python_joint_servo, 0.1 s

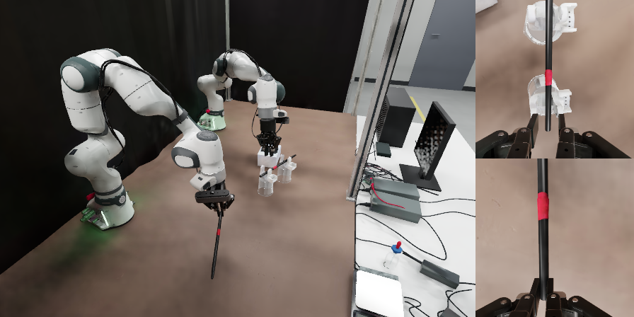R joints 5 2 4 -144 5 151 75, 482 -447 121, 8 6 -99, -94 -32 -10, 11. L joints -41 47 -10 -62 8 122 -116, 571 -68 211, 15 -18 -97, 90 -38 21, 27. Camera 838 -1166 854, -31 80 -52, 93 37 0
right.servo_j([0.081, 0.037, 0.074, -2.512, 0.080, 2.634, 1.301])
right.gripper.move(0.011)
left.servo_j([-0.710, 0.824, -0.179, -1.077, 0.138, 2.130, -2.029])
left.gripper.move(0.027)

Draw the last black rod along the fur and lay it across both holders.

right.servo_j([0.162, 0.004, 0.150, -2.437, 0.035, 2.581, 1.328])
right.gripper.move(0.000)
left.servo_j([-0.605, 0.685, -0.188, -1.253, 0.097, 2.082, -1.956])
